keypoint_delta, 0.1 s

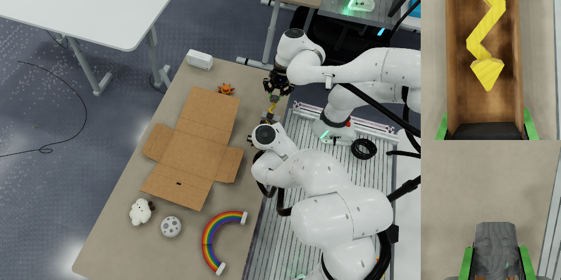R 299 1067 865, -1 100 -3, 96 0 -29, 38. L 236 1149 662, 14 89 43, 96 -1 -29, 56. Camera 1169, 0 86 51, 100 0 0

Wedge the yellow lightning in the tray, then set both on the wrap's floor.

R493506476536500493465500515 L500500500461500512539500488
